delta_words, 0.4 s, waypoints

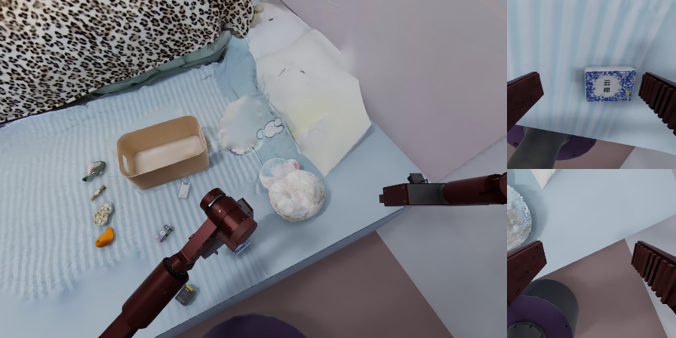R 378 585 248, 0 94 34, 100 0 0, 76. L -78 723 176, 0 100 -1, 77 0 64, 86. Base. Head 0 60. Camera 784, 0 87 50, 100 0 0

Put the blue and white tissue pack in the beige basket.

R right 0 tipaway 0 L right 29 up 2 away 1 tipaway 0 open 1 E500500
